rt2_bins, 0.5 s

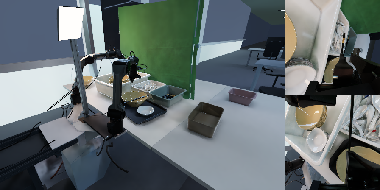R 370 -29 190, 22 40 -89, 48 -84 -26, 4. L 469 64 244, 41 -54 -74, 26 -70 66, 24. Camera -410 -908 572, 66 63 -40, 70 -72 1

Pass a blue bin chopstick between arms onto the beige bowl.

0 128 128 128 128 128 128 255 133 116 110 126 130 128 192
